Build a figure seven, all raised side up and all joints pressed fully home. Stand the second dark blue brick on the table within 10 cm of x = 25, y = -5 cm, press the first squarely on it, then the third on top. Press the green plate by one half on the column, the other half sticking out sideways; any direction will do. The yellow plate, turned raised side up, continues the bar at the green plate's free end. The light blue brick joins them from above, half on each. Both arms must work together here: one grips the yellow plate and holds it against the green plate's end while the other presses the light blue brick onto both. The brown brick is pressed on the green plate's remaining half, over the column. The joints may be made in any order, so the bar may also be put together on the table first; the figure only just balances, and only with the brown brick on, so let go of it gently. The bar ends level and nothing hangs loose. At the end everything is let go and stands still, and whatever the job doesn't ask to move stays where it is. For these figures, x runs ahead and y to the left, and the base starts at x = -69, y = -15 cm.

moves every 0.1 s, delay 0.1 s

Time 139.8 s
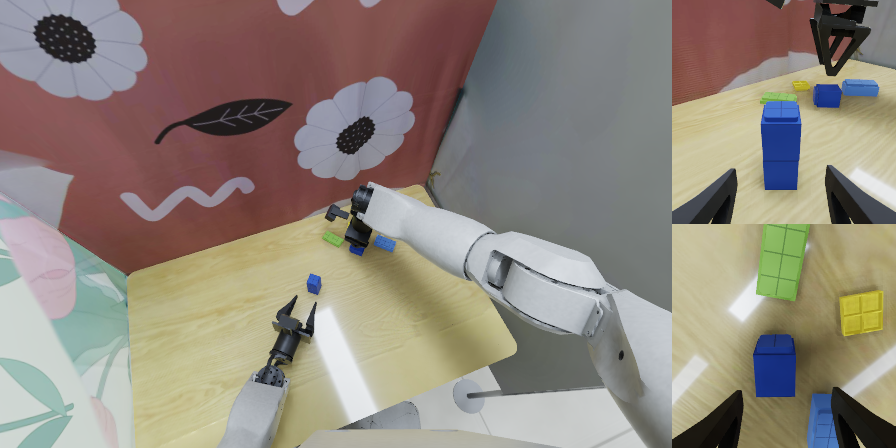C561 R513726362494600503537499593054e573620283 L476723316535510593594500465054e447646183 E500561

R496516495
R497513496
R497512497
R497511497
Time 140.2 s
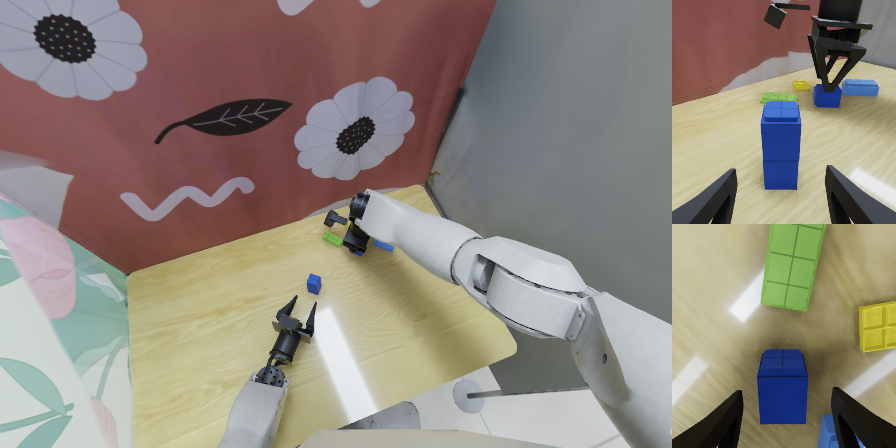C561 R512732361494600503537500593054e567621282 L476723316535510593594500465054e447646183 E500561

R497510497
R497506497
R498506498
R498507498
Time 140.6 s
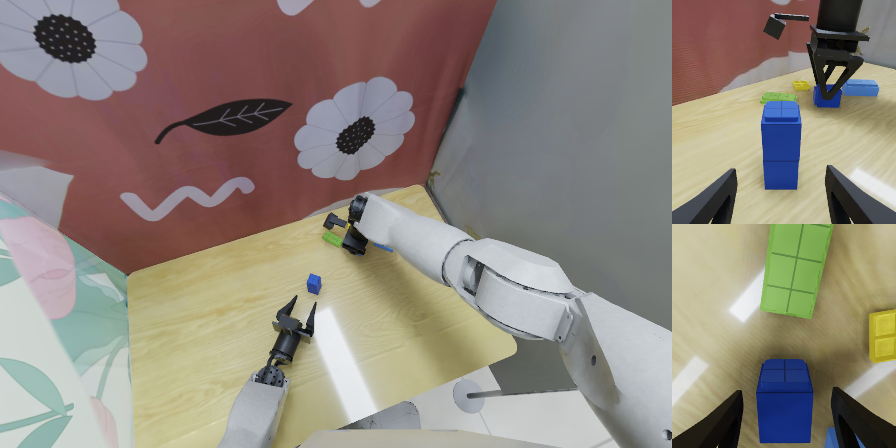C561 R511735361494600503537500593054e563622281 L476723316535510593594500465054e447646183 E500561

R498508498
R496507497
R496506497
R497506497
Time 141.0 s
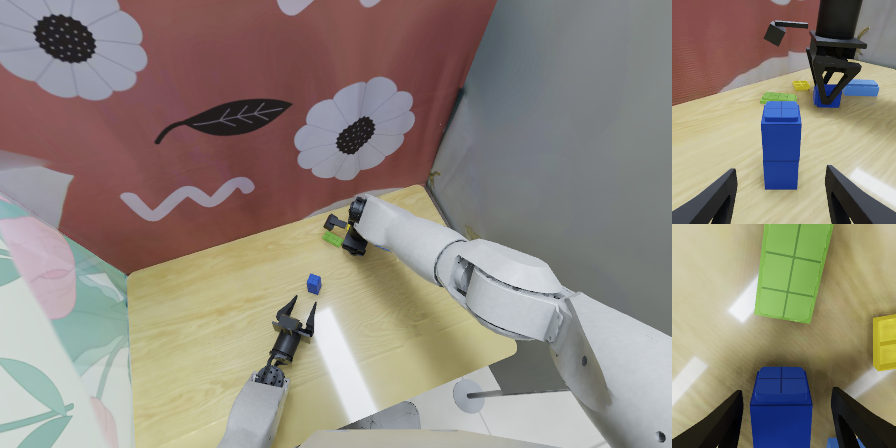C561 R511737361494600503537500593054e559622281 L476723316535510593594500465054e447646183 E500561

R499504497
R498502497
R499502497
R498501497
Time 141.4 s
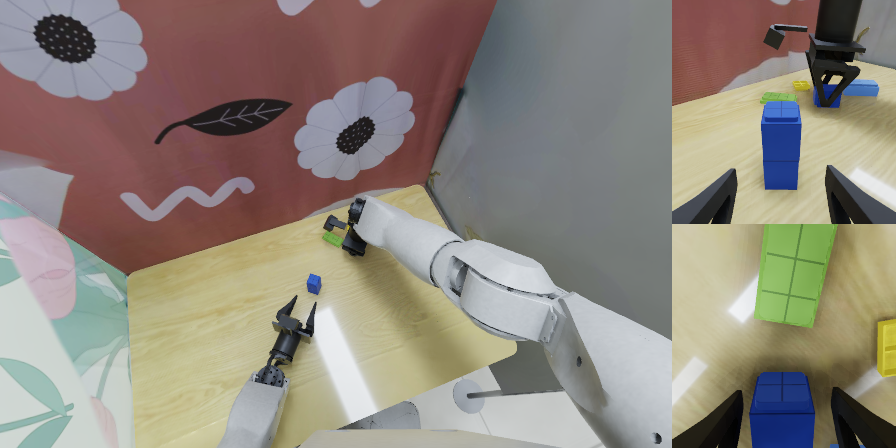C561 R511738361494600503537500593054e558622281 L476723316535510593594500465054e447646183 E500561

R498501497
R499501497
R499501497
hold
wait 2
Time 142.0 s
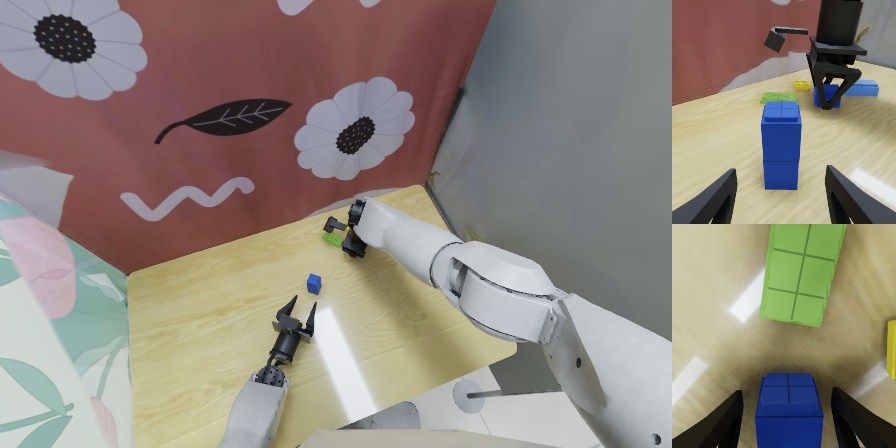C561 R511739360494600503537500593054e558622281 L476723316535510593594500465054e447646183 E500561

hold
R500499501500500500467
R501499501500500500467
R499498500500500501481
R499498500500500501491
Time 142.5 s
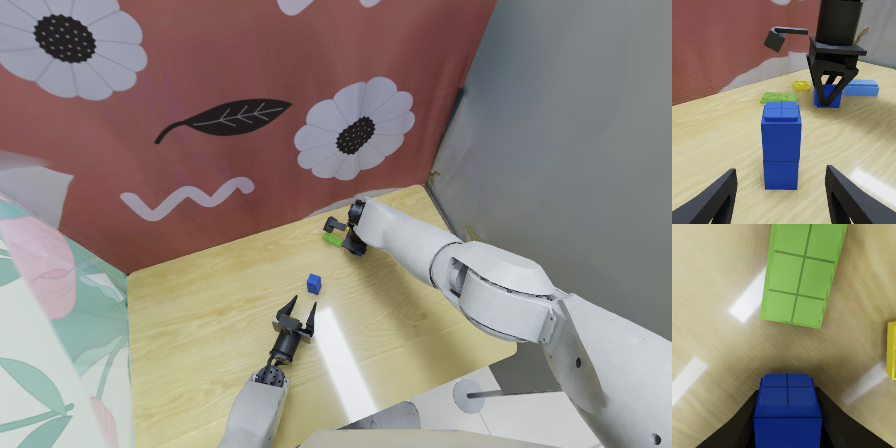C561 R511739360494600503537500593032e558622281 L476723316535510593594500465054e447646183 E500561

R501499500500500500491
R502500500500500500491
R501491500
R500482499
R502467499
R504456501500500501490
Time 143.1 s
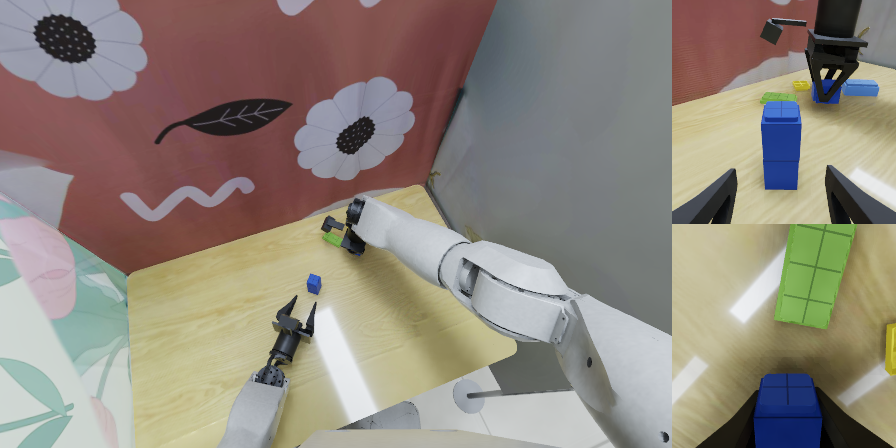C561 R509735359494600502536500593032e564622281 L476723316535510593594500465055e447646183 E500561

R499460495503500509490
R492466492507500515490
R491480484508500518490
R491498470505499518490
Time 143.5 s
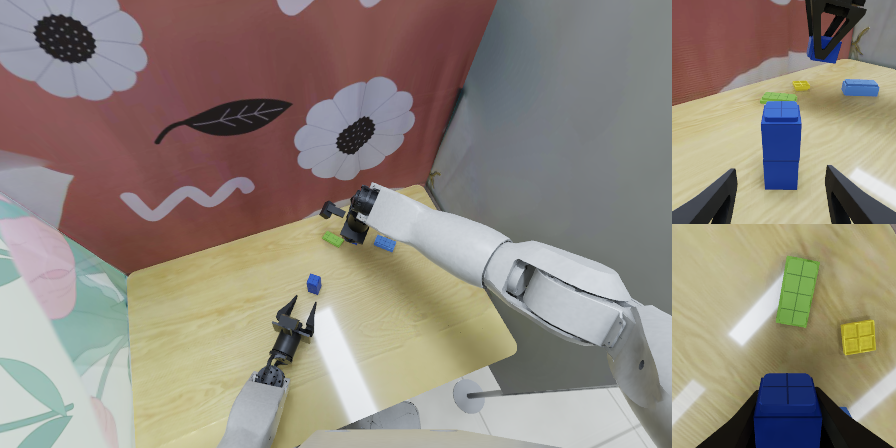C561 R506717360479597511537497593032e583623278 L476723316535510593594500465055e447646183 E500561

R489504467504499517490
R486499472505500518490
R483492477506500519490
R485492478506500518490
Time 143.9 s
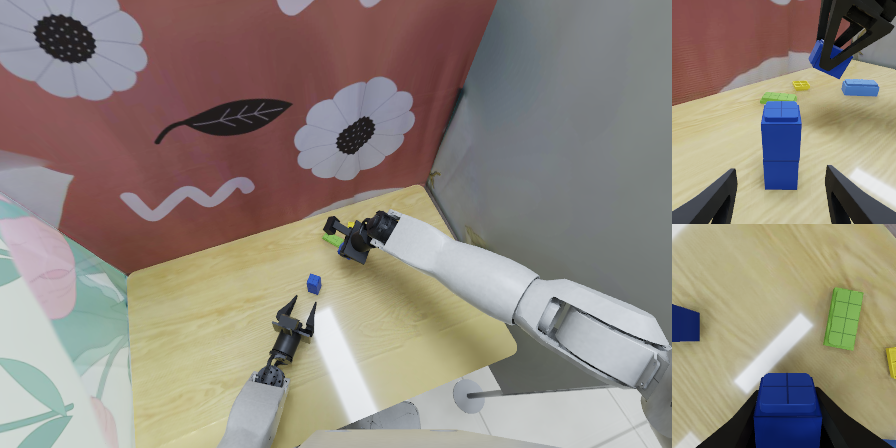C561 R500717348455587518536500593032e594630265 L476723316535510593594500465055e447646183 E500561

R485492478506500518490
R487493480506500518490
R487496476506499518490
R486496477506499518490
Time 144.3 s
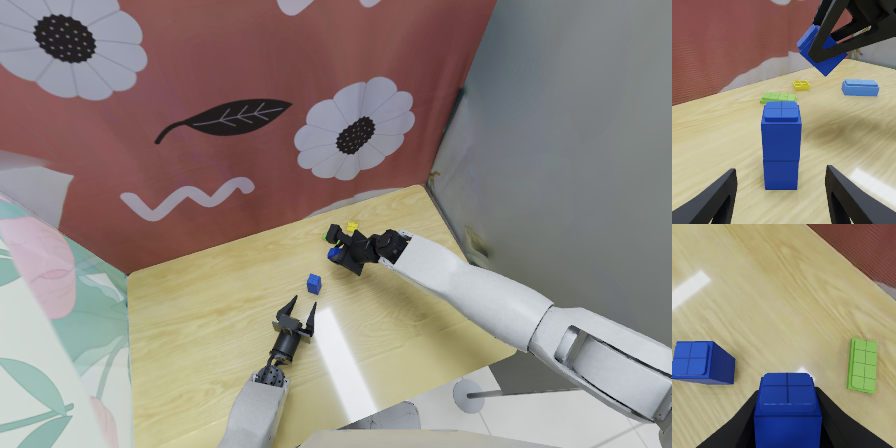C561 R493712342433570526535499594031e599634255 L476723316535510593594500465055e447646183 E500561

R486494479506500519490
R487493482506500519490
R488495483506500518490
R488496483506500518490e489511478
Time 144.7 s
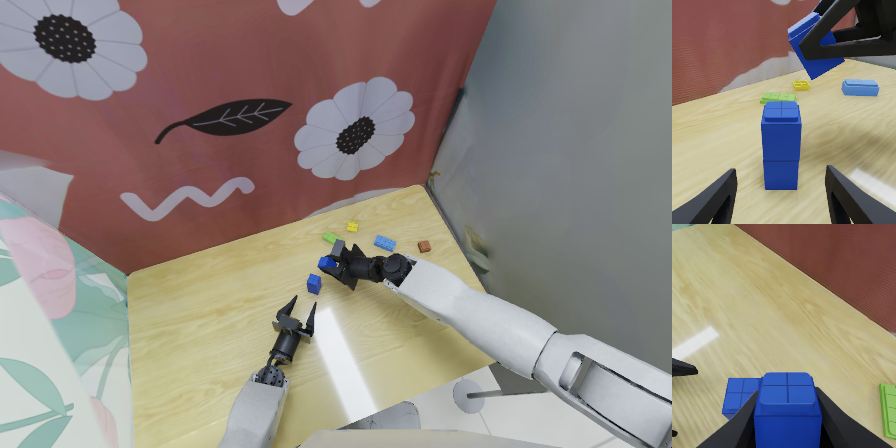C561 R487708335416545531534499594031e599638246 L476723316535510593594500465055e447646183 E500561

R487496483506500518490e484512479
R484496481505500519490
R484496482505499517490
R486497484505499516490
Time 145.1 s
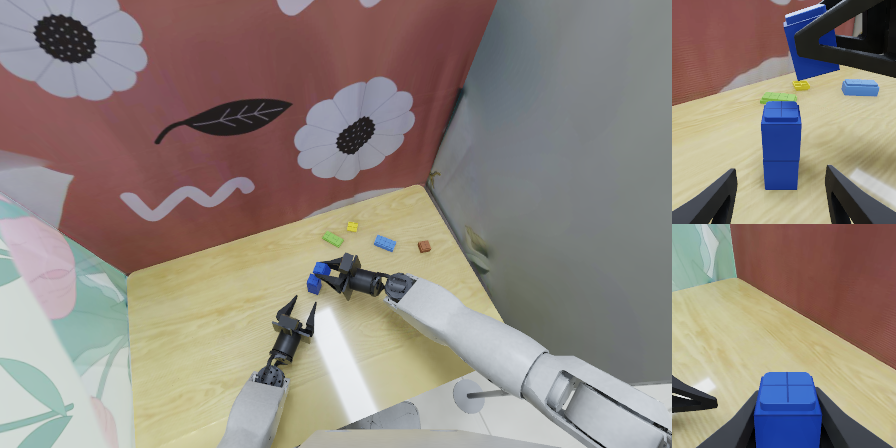C561 R483706329408519534534498594031e594642239 L476723316535510593594500465055e447646183 E500561

R489495490504500513490
R492496493503501511490
R494496495503500509490
R493497495502500507490
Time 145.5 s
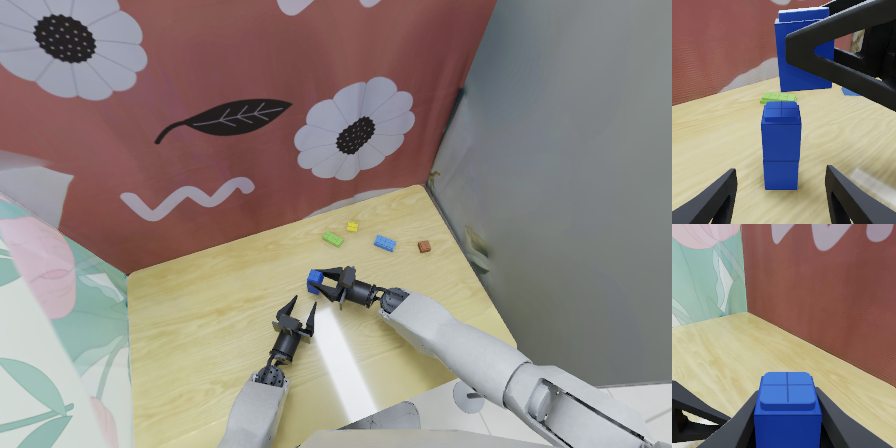C561 R480705325406500534534498594031e587644236 L476723316535510593594500465055e447646183 E500561

R494502499501500504490
R496505502501500503490
R497504504e483502499
R497502505e485502498
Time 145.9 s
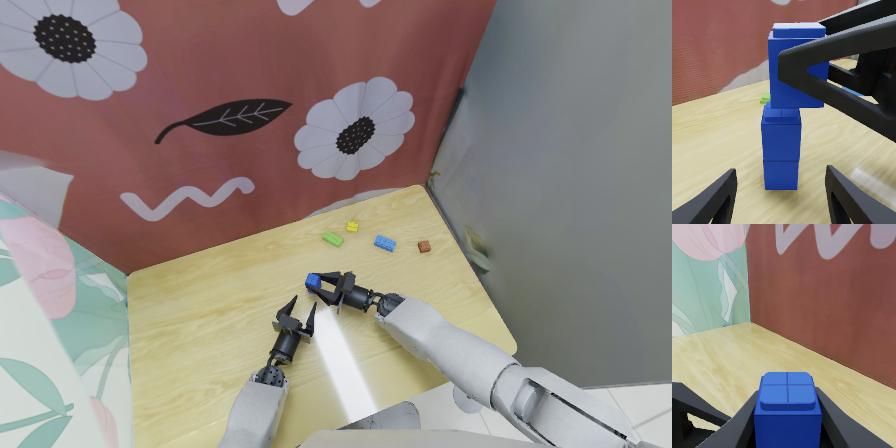C561 R479708324406494534534499594031e582645236 L476723316535510593594500465055e447646183 E500561

R497503505
R495502499
R496501501
R498501502
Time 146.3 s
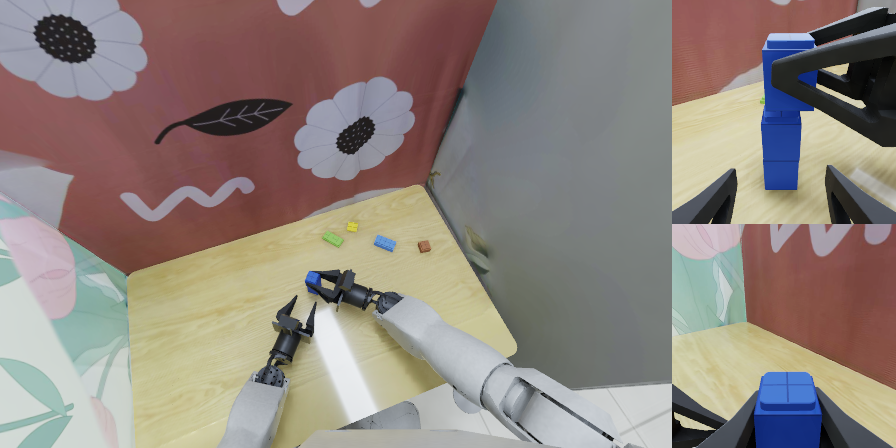C561 R478709325406493534535499594031e578646236 L476723316535510593594500465055e447646183 E500561

R498501503
R498499504
R497497503e492500499
R498496503e494500498
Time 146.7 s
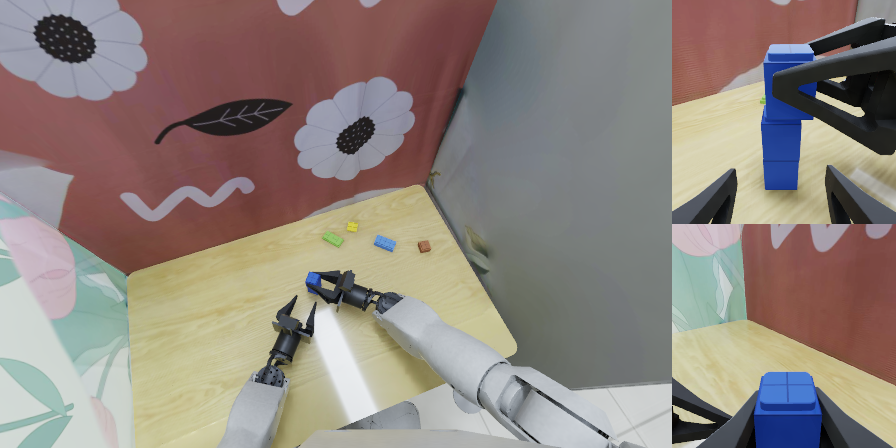C561 R478710326406494534534499594031e577646237 L476723316535510593594500465055e447646183 E500561

R497496501
R498498499
R498499498
R499499498
R499499499
hold
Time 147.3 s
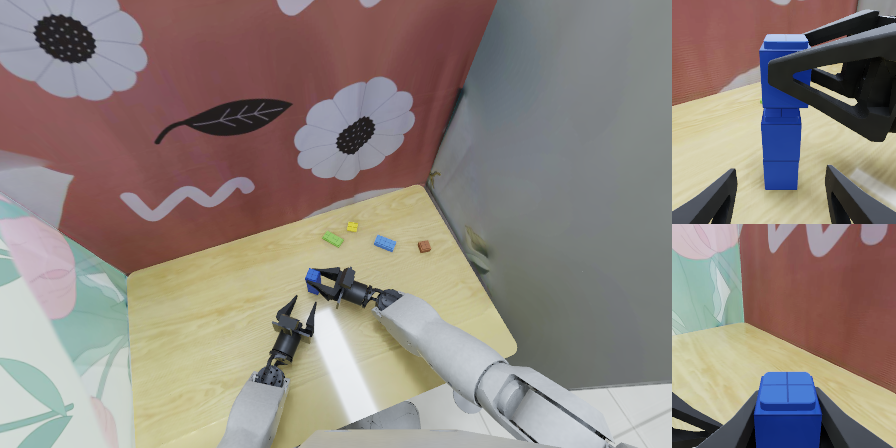C561 R478709327406493535535499594031e575646237 L476723316535510593594500465055e447646183 E500561

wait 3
R499500502
R499502503
R499502503
R500500504
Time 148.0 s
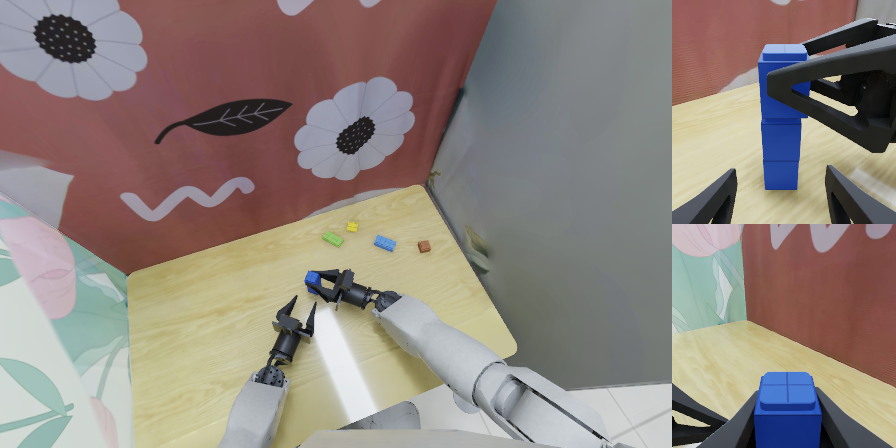C561 R478711326406494534534499594031e574646237 L476723316535510593594500465055e447646183 E500561

R501498505
R501498505
R500498504e492500498
R500498504e492500497
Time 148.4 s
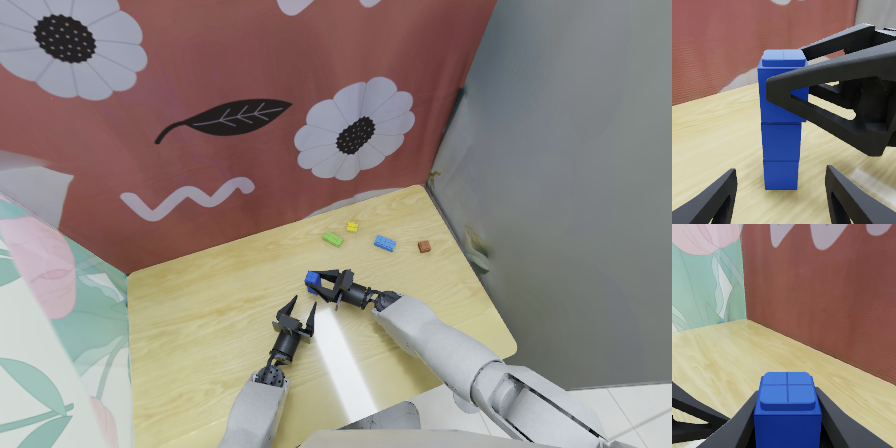C561 R478712327406494533534499594031e573646237 L476723316535510593594500465055e447646183 E500561

R499498503
hold
hold
hold
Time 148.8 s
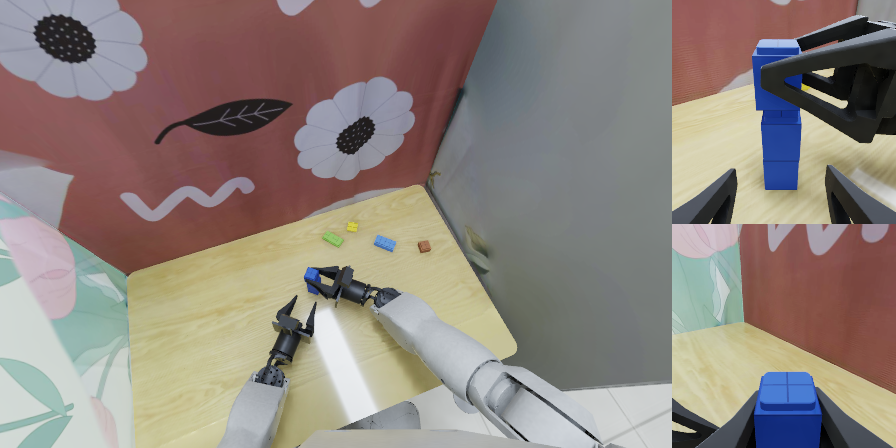C561 R478710329406493534534498594031e571646237 L476723316535510593594500465055e447646183 E500561

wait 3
R501500500
R502501499
R502501499
R501501499
hold
hold
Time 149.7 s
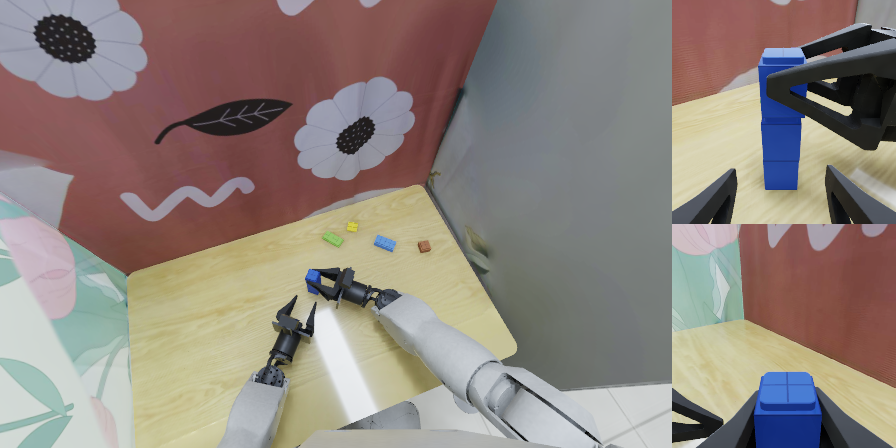C561 R478712328406493534534499594031e571646237 L476723316535510593594500465055e447646183 E500561

R500498501
R499498500e495500497
R499498501e495500497
R498498500
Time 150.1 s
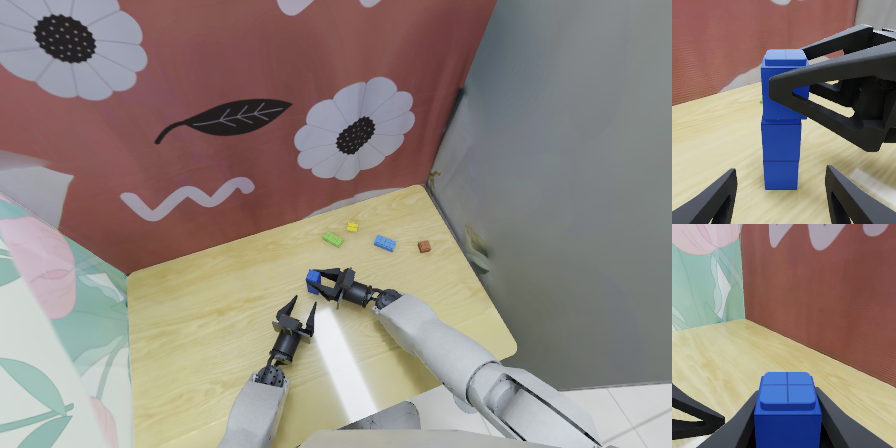C561 R479712328406493534534499594031e571646237 L476723316535510593594500465055e447646183 E500561

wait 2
R502499501
hold
R501500501
R501499502
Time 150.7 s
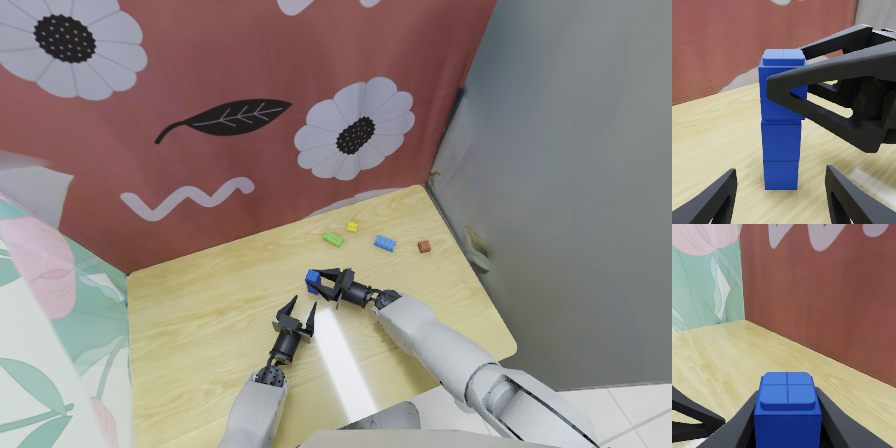C561 R478712328406493534534499594031e570647236 L476723316535510593594500465055e447646183 E500561

R500498502
R500498503
R500498502
R500498502
R500498502
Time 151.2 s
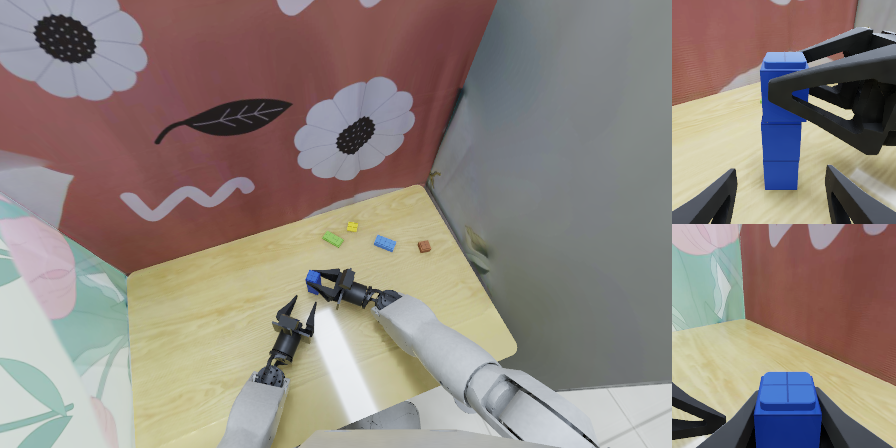C561 R478712328406493534534499594031e570647236 L476723316535510593594500465055e447646183 E500561

R500498502e495500498
Re495500498
R498499500
R498500497
hold
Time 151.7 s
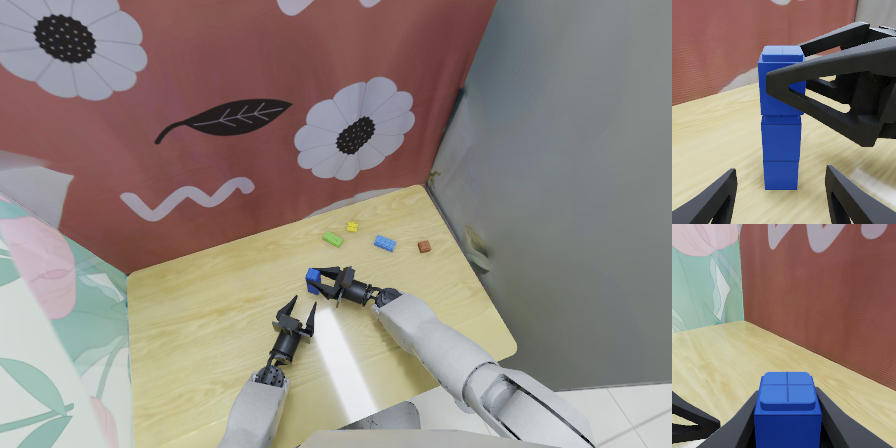C561 R478711328406493533534498594031e569647237 L476723316535510593594500465055e447646183 E500561

hold
hold
hold
hold
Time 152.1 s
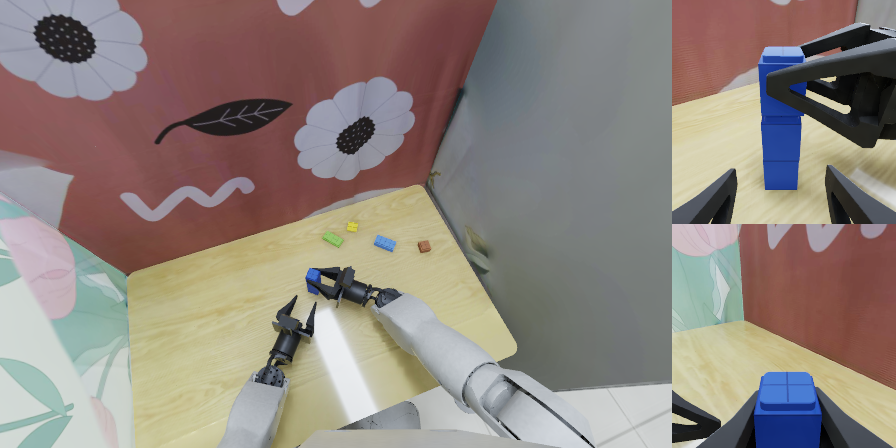C561 R478712329406493534534499594031e569647236 L476723316535510593594500465055e447646183 E500561

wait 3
R500500500
hold
R500500501
hold
R500500501
R500500501
hold
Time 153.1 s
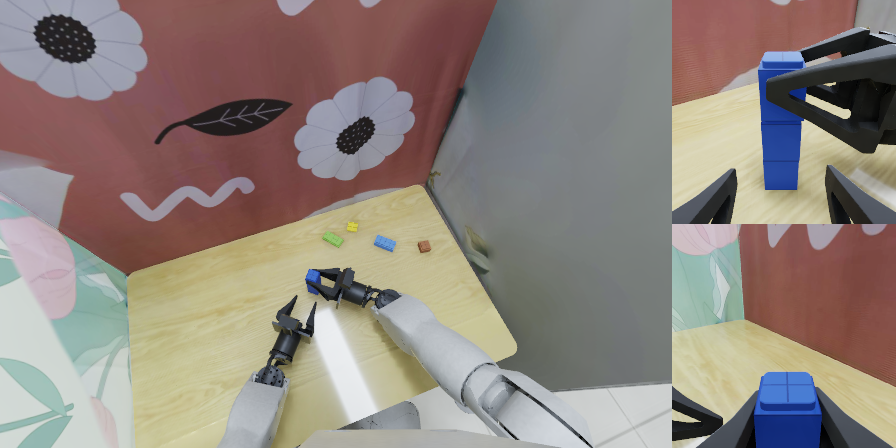C561 R478712328406493534534499594031e568647236 L476723316535510593594500465055e447646183 E500561

R501501501
R501503500e492500498
R502504499e491500497
R500504498
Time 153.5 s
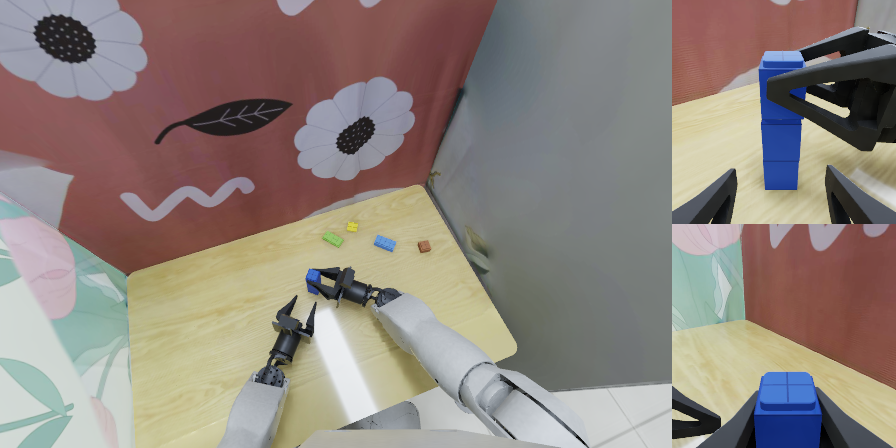C561 R479712330406492534534498594031e567647237 L476723316535510593594500465055e447646183 E500561

R498506493
R499506494
R500507495
R501507495
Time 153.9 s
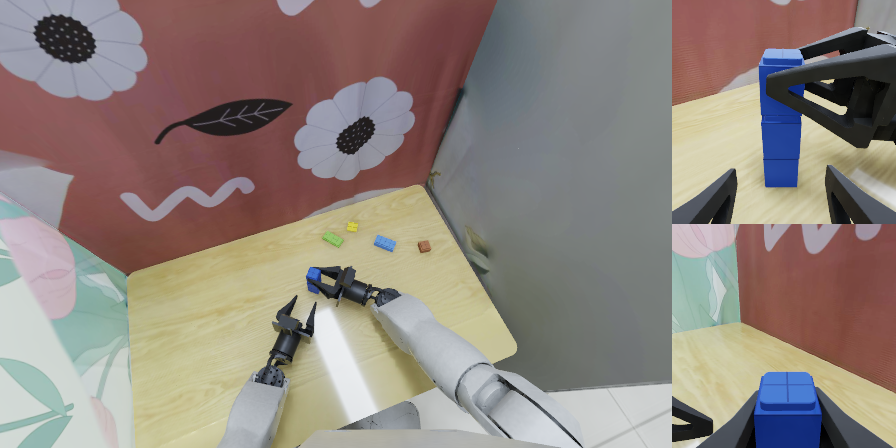C561 R479712330407491535535498594031e565647236 L476723316535510593594500465055e447646183 E500561

R501506496
R502506496
R501507496
R501506496
R501505496
R501506495
R500505496
R500502496
R500499496
R501495496
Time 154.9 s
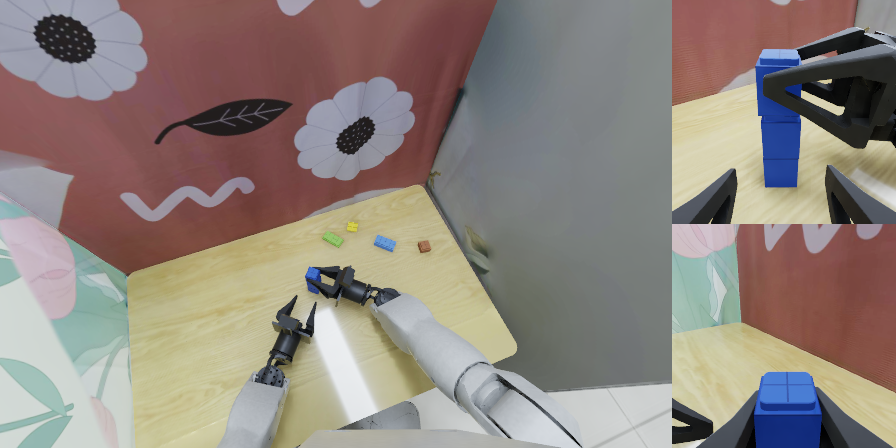C561 R478712329406492534534498594031e565647236 L476723316535510593594500465055e447646183 E500561

R503491498
R504490497
R503489497
R501494499
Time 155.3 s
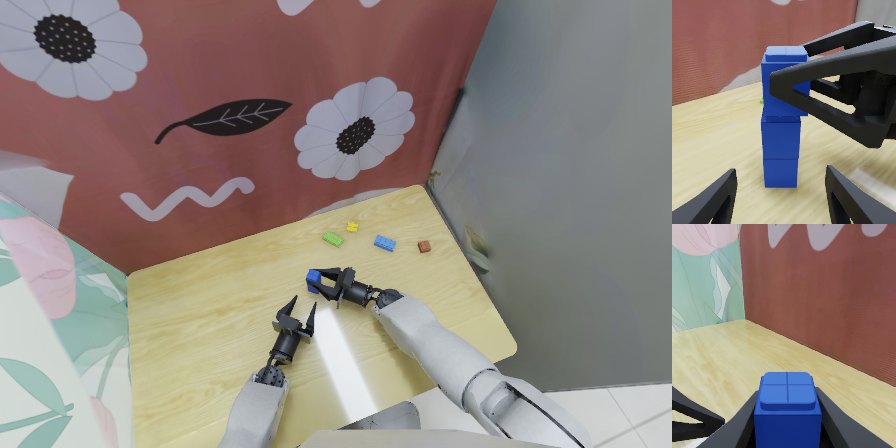C561 R479711328406494534534499594031e568647233 L476723316535510593594500465055e447646183 E500561

R501500501e493499499
R500500503e490499501
R498499503
R497498501
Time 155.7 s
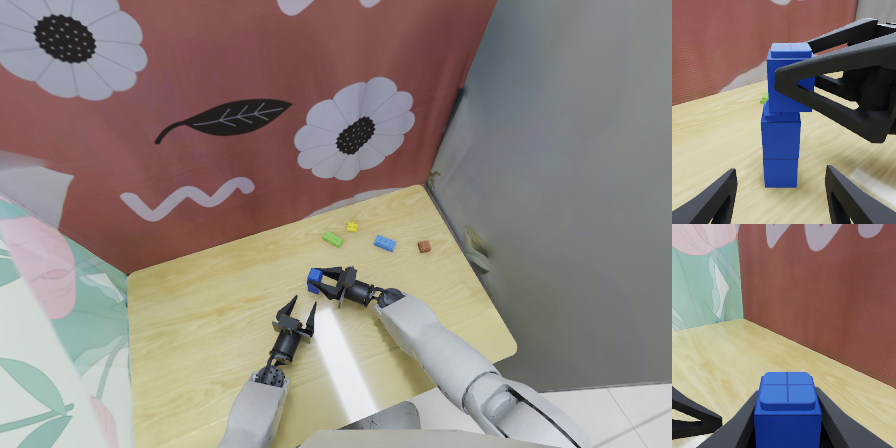C561 R480711328406494534534499594031e568648232 L476723316535510593594500465055e447646183 E500561

R498497503
R499497503
R499496503
R499495503
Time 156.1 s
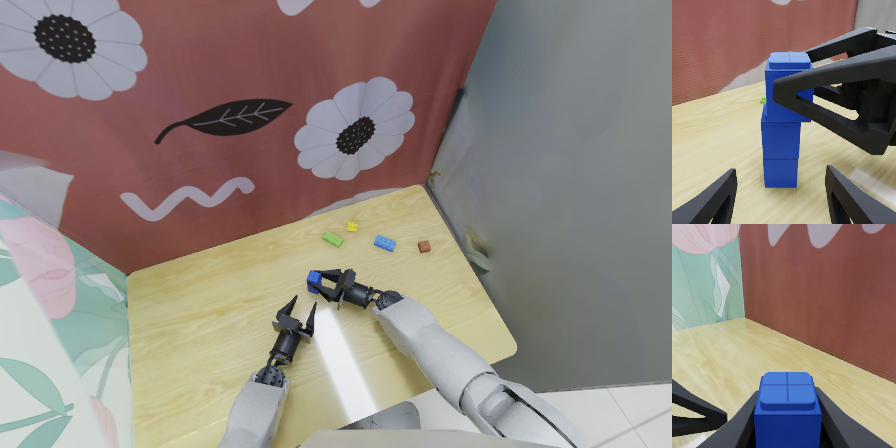C561 R479712327406494534534499594031e566648232 L476723316535510593594500465055e447646183 E500561

R499495503
R500495503
R500495503
R500496503
R499497502
R499498501
